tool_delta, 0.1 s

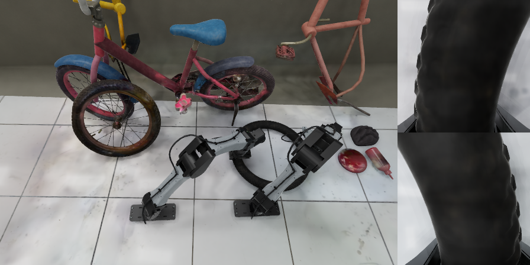R 538 964 485, -4 98 20, 100 3 6, 49. L 191 962 464, -1 98 20, 100 1 5, 50. Camera 980, 0 85 53, 100 0 0

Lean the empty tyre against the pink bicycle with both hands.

R502501489499499500457 L503499488500500500460
